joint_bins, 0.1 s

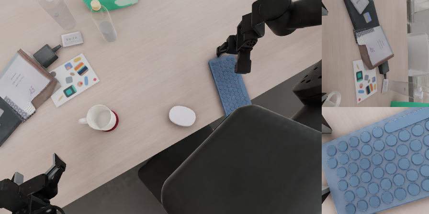R joints -14 -88 58 -109 33 -9 44, 239 -425 7, 2 0 -100, 73 69 1, 79. L joints 26 19 31 -152 15 68 -29, 357 332 207, 79 -19 -58, -25 -97 -2, 107. Camera 158 31 833, 13 -11 -99, -66 -75 0

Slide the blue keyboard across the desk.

130 126 130 123 127 135 127 188 128 128 128 128 128 128 128 255
